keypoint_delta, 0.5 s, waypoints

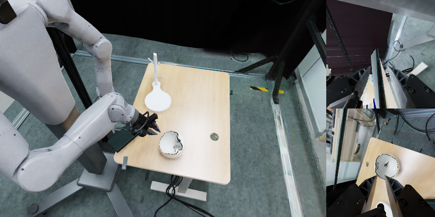R -22 765 437, 64 77 -2, -75 62 -24, 18. L -271 941 550, 28 27 -92, -9 96 26, 43. Camera 953, 0 80 60, 100 0 0

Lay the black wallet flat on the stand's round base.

R500500500503497501496503499 L512505451500496497498505500
